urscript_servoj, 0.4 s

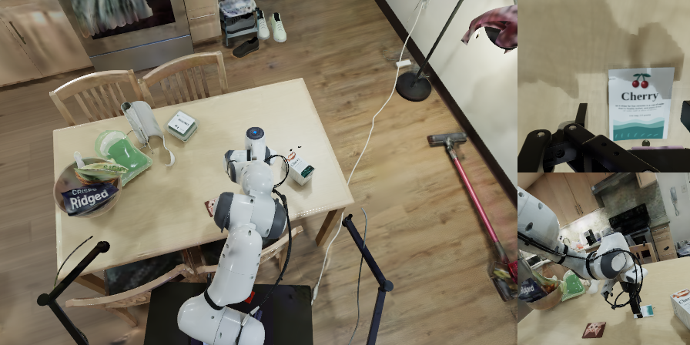R joints -19 54 13 -87 -17 140 62, 691 -93 27, 0 0 -100, 88 47 0, 88. Camera -102 -100 1589, 46 0 -89, 0 -100 1
servoj([-0.3251, 0.9462, 0.2225, -1.5201, -0.2940, 2.4417, 1.0907])
rq_move(2)

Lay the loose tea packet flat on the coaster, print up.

servoj([-0.3082, 1.0269, 0.2167, -1.4213, -0.2982, 2.4221, 1.0821])
rq_move(0)
